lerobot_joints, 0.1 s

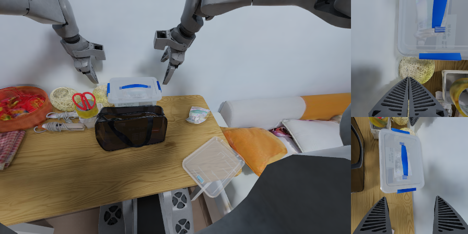R joints 45 -43 -119 -101 45 -43 35, 507 -122 264, 40 19 -90, 91 -4 40, 119. L joints -27 20 127 -44 -42 18 -56, 585 220 156, 25 -5 -97, -97 -8 -25, 0. Base. Head -15 49. Camera -115 9 633, 64 -24 -73, -21 -97 14
{"right_j1.pos": 44.9, "right_j2.pos": -42.8, "right_j3.pos": -118.7, "right_j4.pos": -101.2, "right_j5.pos": 45.4, "right_j6.pos": -42.7, "right_j7.pos": 35.0, "right_grip.pos": 99, "left_j1.pos": -27.5, "left_j2.pos": 19.9, "left_j3.pos": 127.4, "left_j4.pos": -43.8, "left_j5.pos": -41.6, "left_j6.pos": 17.8, "left_j7.pos": -55.6, "left_grip.pos": 0, "forward.pos": 0.0, "left.pos": 0.0, "turn_left.pos": 0.0, "pan.pos": -14.9, "tilt.pos": 49.0}

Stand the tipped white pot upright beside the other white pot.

{"right_j1.pos": 44.9, "right_j2.pos": -42.8, "right_j3.pos": -118.7, "right_j4.pos": -101.2, "right_j5.pos": 45.4, "right_j6.pos": -42.7, "right_j7.pos": 35.0, "right_grip.pos": 100, "left_j1.pos": -26.3, "left_j2.pos": 19.8, "left_j3.pos": 125.6, "left_j4.pos": -43.1, "left_j5.pos": -40.9, "left_j6.pos": 17.9, "left_j7.pos": -56.0, "left_grip.pos": 0, "forward.pos": 0.0, "left.pos": 0.0, "turn_left.pos": 0.0, "pan.pos": -14.9, "tilt.pos": 48.9}
